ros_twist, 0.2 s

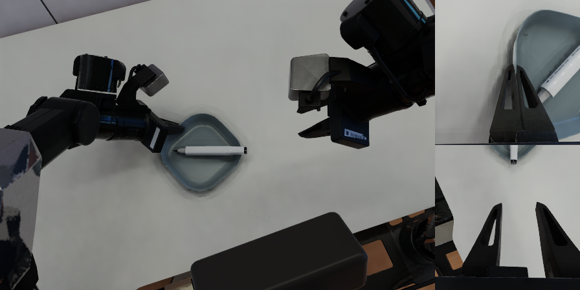R 221 -123 187, 18 46 -87, 94 -35 1, 33. L 330 52 21, -3 -73 -69, -82 -37 43, 3. Camera 80 53 650, 30 -9 -95, -30 -95 0

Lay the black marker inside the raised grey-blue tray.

right_twist: {linear: {x: 0.000, y: 0.000, z: 0.000}, angular: {x: 0.00, y: 0.00, z: 0.00}}
right_gripper: {position: 0.034}
left_twist: {linear: {x: -0.001, y: -0.003, z: 0.004}, angular: {x: 0.01, y: 0.00, z: -0.01}}
left_gripper: {position: 0.022}
